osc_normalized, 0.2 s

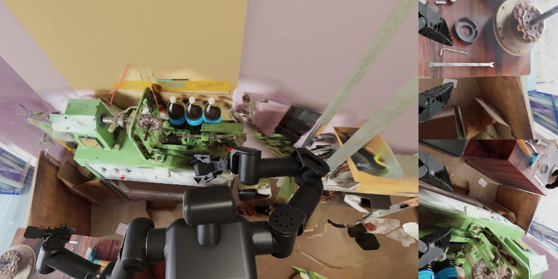R 342 60 367, 23 64 -73, 91 12 39, 69. L 120 757 120, 8 47 -88, 99 -17 0, 70. Camera -102 -10 1449, 48 -1 -87, -7 -100 -2

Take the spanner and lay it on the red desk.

done
